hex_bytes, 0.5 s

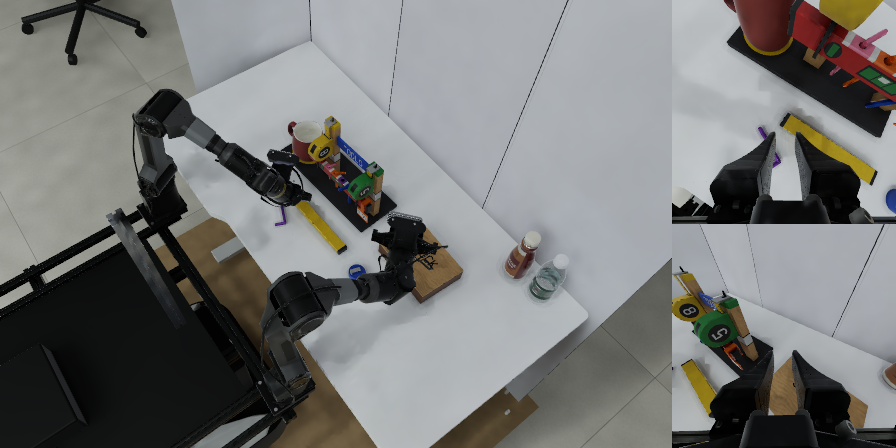R 172 1127 695, 22 37 90, 97 1 -24, 22. L -110 1222 833, 22 90 38, 94 -10 -32, 24. Camera 1291, 0 85 52, 100 0 0

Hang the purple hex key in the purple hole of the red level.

9CE6218D2722824932C648207648548BF6BA68AC63
